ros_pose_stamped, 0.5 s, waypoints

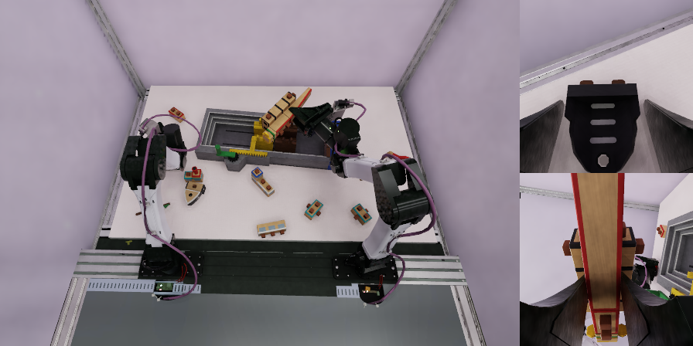R 434 -79 243, 76 63 13, 17 -1 -98, 31. L 449 475 24, 43 88 -19, 90 -44 -2, 86. Camera -168 6 935, 48 2 -88, 2 -100 -2
right_pose: {position: {x: 0.4336, y: -0.0790, z: 0.2431}, orientation: {x: -0.614, y: 0.245, z: -0.359, w: 0.659}}
right_gripper: {position: 0.0313}
left_pose: {position: {x: 0.4488, y: 0.4752, z: 0.0235}, orientation: {x: -0.658, y: -0.401, z: -0.538, w: 0.342}}
left_gripper: {position: 0.0861}

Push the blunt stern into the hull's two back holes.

right_pose: {position: {x: 0.4336, y: -0.0790, z: 0.2432}, orientation: {x: -0.614, y: 0.245, z: -0.359, w: 0.659}}
right_gripper: {position: 0.0000}
left_pose: {position: {x: 0.4479, y: 0.4751, z: 0.0184}, orientation: {x: -0.654, y: -0.404, z: -0.541, w: 0.340}}
left_gripper: {position: 0.0858}
